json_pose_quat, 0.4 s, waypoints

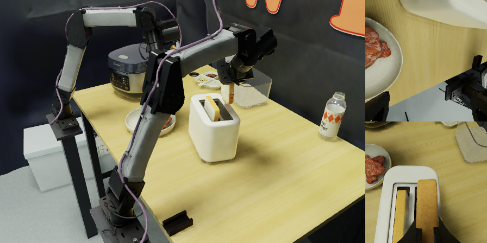R 454 -179 280, 26 68 -68, 95 -32 4, 7. L 323 24 220, -7 -51 -86, -4 -86 51, 79. Camera -150 -873 697, 44 72 -54, 85 -53 0
{"right": {"position": [0.454, -0.179, 0.280], "rotation": [0.217, -0.740, -0.540, -0.336], "gripper": 0.007}, "left": {"position": [0.323, 0.024, 0.220], "rotation": [0.265, 0.964, -0.027, -0.028], "gripper": 0.079}}

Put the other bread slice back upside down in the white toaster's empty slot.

{"right": {"position": [0.448, -0.175, 0.273], "rotation": [0.236, -0.743, -0.536, -0.324], "gripper": 0.004}, "left": {"position": [0.320, 0.053, 0.174], "rotation": [0.132, 0.973, -0.191, -0.001], "gripper": 0.080}}
